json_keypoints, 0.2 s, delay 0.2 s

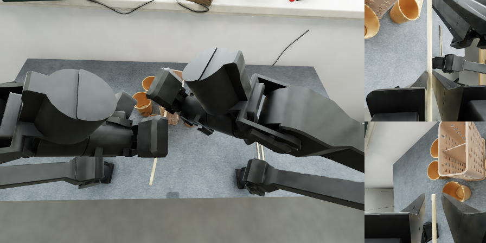R 156 20 243, 49 61 -62, -8 -68 -73, 21. L 57 41 236, 17 -66 -73, -9 -75 66, 3. Camera -27 -2 546, 41 -3 -91, 4 -100 5
{"right": {"points": [97.2, -53.0, 317.8, 157.6, 34.2, 258.1, 154.5, 5.9, 228.0]}, "left": {"points": [35.6, 120.5, 322.8, 55.5, 32.3, 243.1, 57.5, 49.4, 227.9]}}

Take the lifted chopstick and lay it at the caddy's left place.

{"right": {"points": [94.5, -89.2, 382.5, 154.3, -11.4, 310.4, 150.7, -43.4, 284.7]}, "left": {"points": [35.6, 120.5, 322.8, 55.6, 33.4, 242.1, 57.3, 48.3, 228.9]}}
